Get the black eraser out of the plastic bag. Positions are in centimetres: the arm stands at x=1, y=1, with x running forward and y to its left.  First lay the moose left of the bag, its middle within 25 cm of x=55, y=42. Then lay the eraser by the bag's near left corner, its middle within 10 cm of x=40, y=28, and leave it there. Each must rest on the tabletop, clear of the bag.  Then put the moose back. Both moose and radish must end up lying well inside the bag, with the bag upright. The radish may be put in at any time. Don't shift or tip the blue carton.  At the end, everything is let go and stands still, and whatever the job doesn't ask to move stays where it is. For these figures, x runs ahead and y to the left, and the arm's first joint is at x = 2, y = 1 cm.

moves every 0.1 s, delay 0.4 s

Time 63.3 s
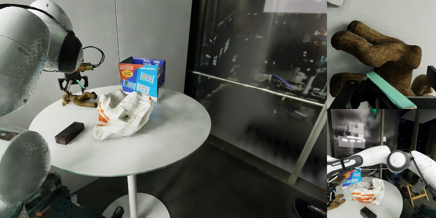C526 R383602478502600491423496437073e419518370

R498513506503500499500
R499512506503500499500
R499514506503500499500
R500515505503500499500
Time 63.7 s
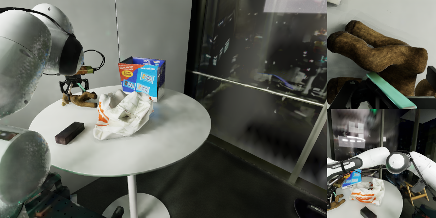C526 R383606478502600491423496437073e419520371

R500514505503500499500
R500511505503500499500
R500507504503500499500
R500504504503500499500
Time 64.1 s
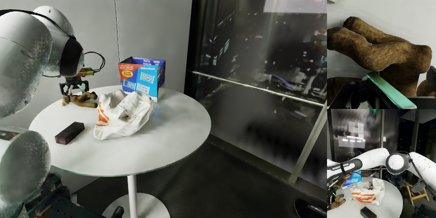C526 R383608478502600491423496437073e418521371

R500503504503500499500
R500503504503500498500
R500503504503500498500
R500502503
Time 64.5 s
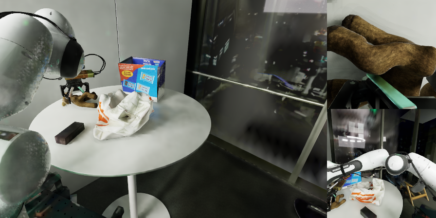C526 R383610478502600491423496437073e418522372

hold
hold
R500498499
R500497498
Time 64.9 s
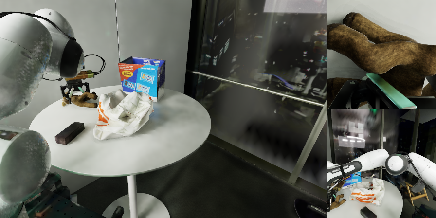C526 R383611479502600493423497436073e418522372

R500497498
R500498498
R500499498
hold
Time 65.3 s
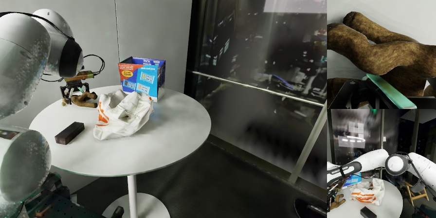C526 R383612480503600494423499436073e418522372

hold
hold
hold
hold
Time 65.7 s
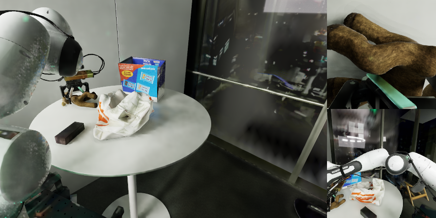C526 R383611479504600494423499436073e418521371

R500500501500500501460
R500500501500500501460
R500500500500500501460
R500500500500500501460
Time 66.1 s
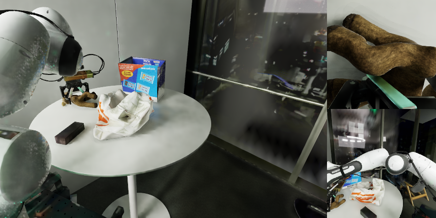C526 R383611479504600494423499437073e418521371

R499502499499500501460
R499503499499500501460
R499503499499500501460
R499503499499500501460
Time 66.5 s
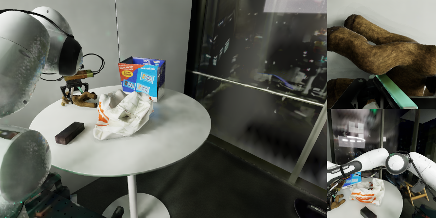C526 R383610479504600495423499437057e418521371

R499503499
R499502500
R499502500
R499502500
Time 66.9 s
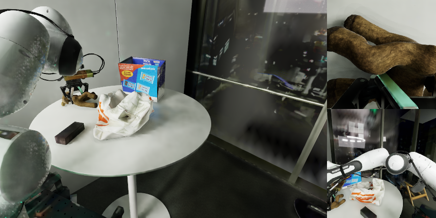C526 R383610479504600495423499437055e418521371

R499502500
R499502500
R499502500
R499502500
R499502500
R499502500
R499502500
R499502500
R499502500
R499502500
R499502500
R499502500
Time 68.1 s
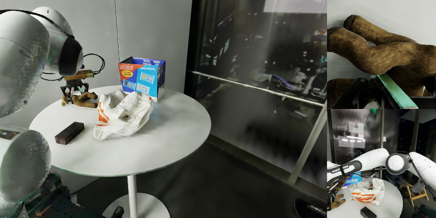C526 R383610479503600494422498437054e418521371

R499502500
R499489499502501500490
R500477498503503499490
R500454496504507499490
R501434494506511498490
R505414492507514497490
R508427489506511496490
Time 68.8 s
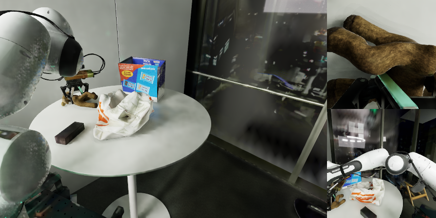C526 R383610479503600494422498437054e418521371

R511424485506511495490
R520434482506515494490
R529438480506520494490
R536450479505525494490
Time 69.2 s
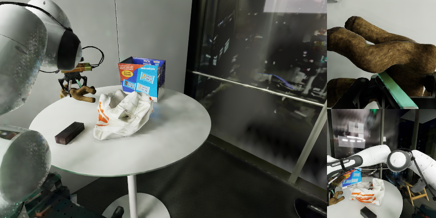C526 R382598481501600498418499443053e418516369

R540461479505528493490
R543472479505529493490
R544479480505529493490
R545483481506530494490
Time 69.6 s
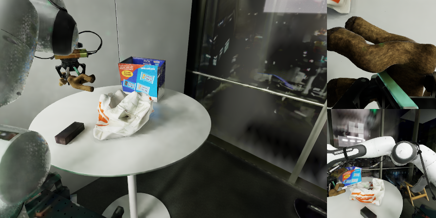C526 R384582479502600502411503454052e420505364

R547484483507530494490
R547484483507530494490
R547484483508530494490
R547484483508530494490
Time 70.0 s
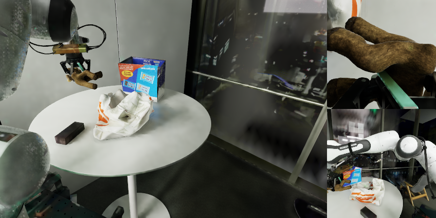C526 R395577476507600502402507479052e422498360

R546484482508530495490
R546484482508530495490
R546483482508530495490
R546483482508530495490
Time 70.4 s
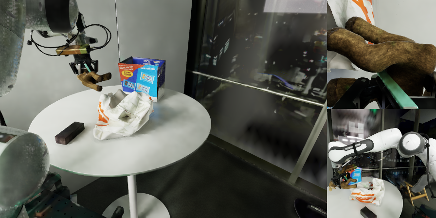C526 R407577474512599502401512507052e425494357

R545484482508530495490
R545484483508530495490
R545485483508530495490
R543486483508530495490
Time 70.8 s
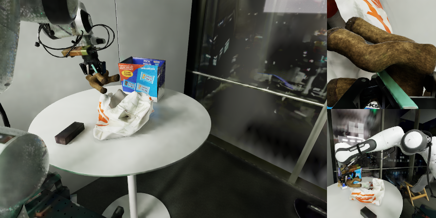C526 R419576471516599501407515535052e427490354

R542487483508530495490
R538492484508529495490
R535496484508528496490
R528509483507521496490
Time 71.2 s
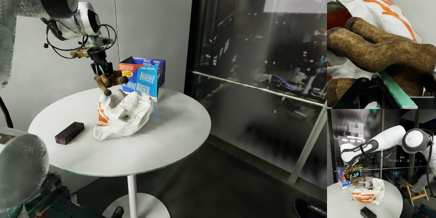C526 R432576468520598499422517560052e429488352

R522519482506513497490
R519527481505507498490
R514518484505505498490
R512520484505503498490
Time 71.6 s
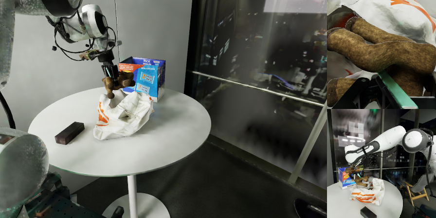C526 R442578465523597497441517579052e430488351

R509522485505502497490
R507522486505502497490
R505520483503499498490
R503515482503496498490
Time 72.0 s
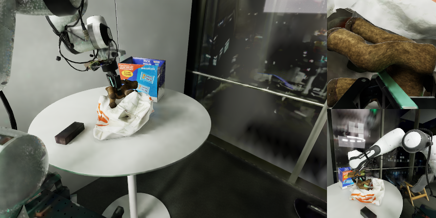C526 R446589462523597496446516582052e431488351

R503511481502495498490
R502509479500493500490
R502508477498493501490
R503505479498494502490
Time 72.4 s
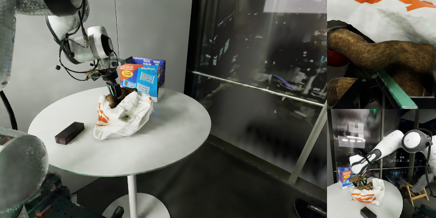C526 R445599459522598497445515582051e432488351

R502501482498495502490
R501500483499496502490
R500501483498496502490
R498502483497496503490
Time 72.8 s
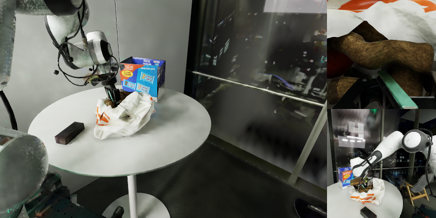C526 R444603456521598496441516579050e432488351

R497504482497496503490
R497504482497496503490
R498503482497497502490
R498502483498498501490
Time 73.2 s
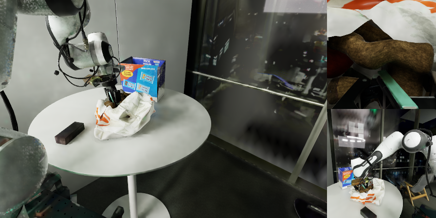C526 R444604455519598495437516576050e432488351

R498502484
R499502484
R499501484
R498501484
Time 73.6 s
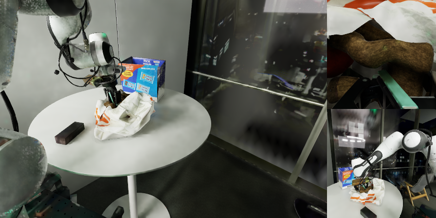C526 R443605454517598494435515575050e433488351

R498501484
R498501484
R498501484
R498501484
R498501484
R498501484
R498501484
R502499488500501500490
R505497492503503500490
R510495497506505499490
R514493501508507498490
R514492501508507498490
R514491502509507497490
R514491502509507497490
R514490501509507497490
R514489501509506496490
R514489501509506496490
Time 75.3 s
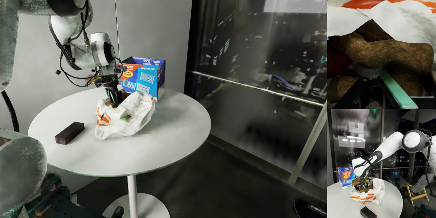C526 R445605456517599497438513577049e434488351

R514488501508506496490
R513488500508505496490
R511488498507504496490
R510489496506503496490
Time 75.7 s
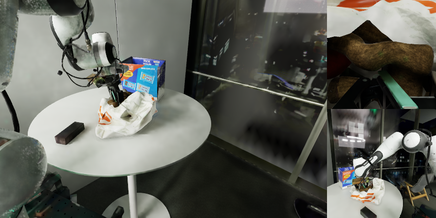C526 R447604458517599501441509581049e434488351

R509489495505503496490
R508489494505502496490
R508489494505502496490
R506491492503502497490
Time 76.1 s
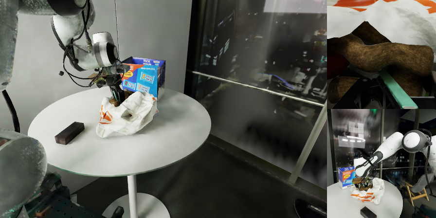C526 R448604460517598503444507582049e434488351

R503494490
R500496492
R499497495
R499499498
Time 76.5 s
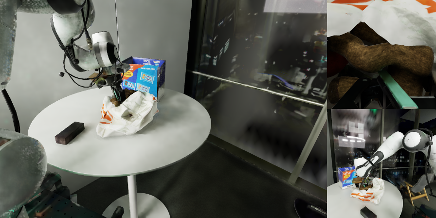C526 R450603461520598507445505583049e434487350

hold
R501502502
R501502502
R500501502
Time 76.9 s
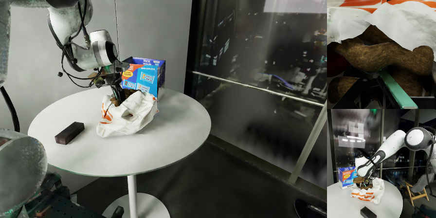C526 R450601458521598507446505584049e434485347

R500501502
R500501502
R500501502
R500501502
R500501502
R495501498500497500490
R489501494500495500490
R484501490500493500490
R481500486500492500490
R484496485502492502490
R488491485503492504490
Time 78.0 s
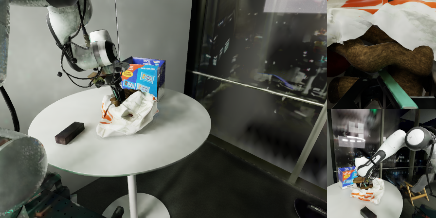C526 R450601458521597507446506584049e433484347

R496484488506492509490
R502479490508493513490
R507480493507495513490
R509483495506497510490
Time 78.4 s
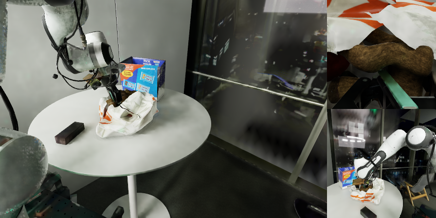C526 R445602456521597508441506581049e432484346

R505488496504498507490
R500493498503498505490
R499496499502499504490
R500497501502500503490
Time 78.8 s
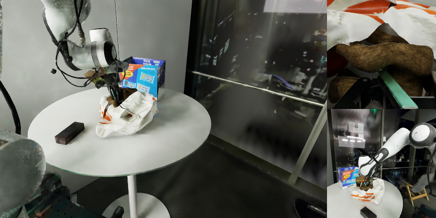C526 R447598456511598515438495578049e435481342

R502497503501500503490
R502497503501500503490
R501497503501500503490
R499497503
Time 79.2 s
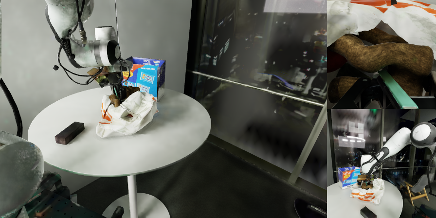C526 R449597456509598517438492578049e436480341

R498497503
R498497503
R498497503
R498498503
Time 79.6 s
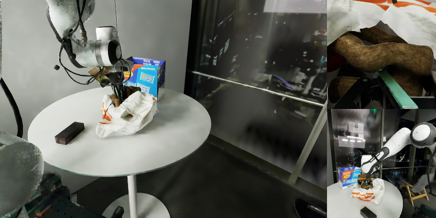C526 R450597456509598517439492579049e436480341

R499499502
hold
hold
hold
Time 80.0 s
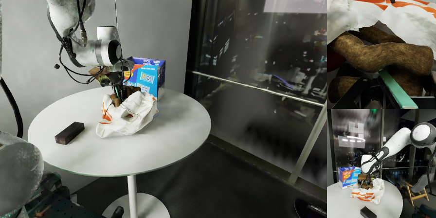C526 R450596457507598517439491579049e437480341

hold
R499502500497501498490
R498503499495502496490
R497505498490504493490
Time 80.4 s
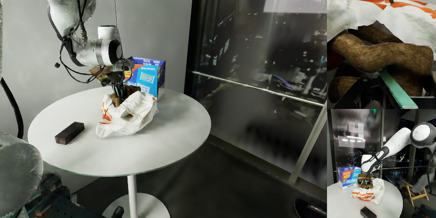C526 R450596457506598518439490578049e437480341

R497507497485505490490
R498507498484507488490
R500507500485507488490
R502506500489506489490
R502506499492505491490
R502504496495504493490
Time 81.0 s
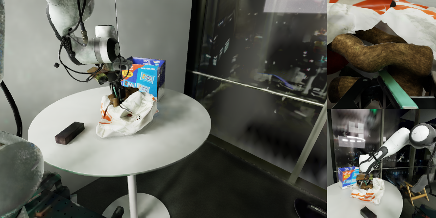C526 R447597456510599509439499579049e436481343

R501502494497503494490
R501499493498503494490
R500498491498503494490
R500499489498503494490
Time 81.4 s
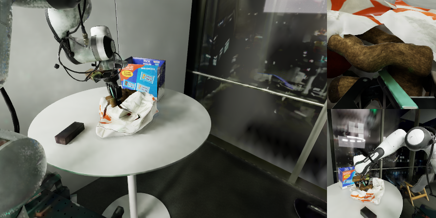C526 R445599455515599499441510580049e434485347

R499499487498502495490
R501499487498502495490
R503498488498502495490
R505497489499503495490
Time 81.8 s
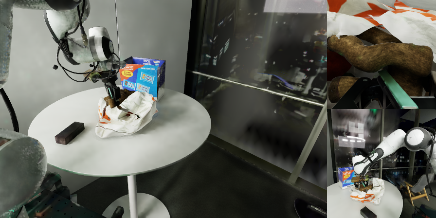C526 R443599455516599498441511580049e433485348

R505497489499503495490
R506497489499503495490
R506496489499503495490
R505496490499502496490
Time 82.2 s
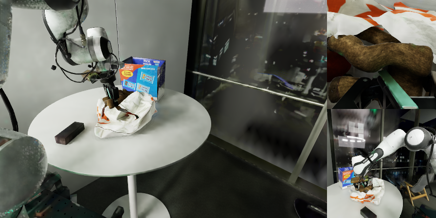C526 R441600455516599497441512580049e432485348

R503495492499501497490
R502496494
R501497497
hold
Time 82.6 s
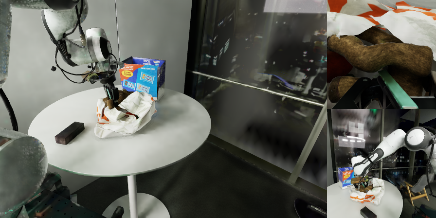C526 R442600454518598497442514580049e432485348

hold
R500502501
R500502501
R499502502
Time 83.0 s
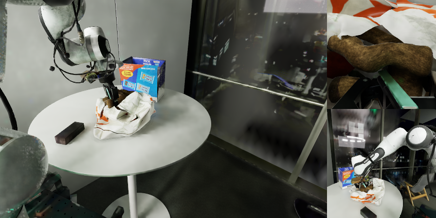C526 R443599452520598496443515581049e431484347

R500501502
R500501502
R500501502
R500501502
R500501502
R502506502499499501490
R504509502498499503490
R504510502498498503490
R504511503497498504490
R503511504496498505490
R502512505496498506490
R500509506497498505490
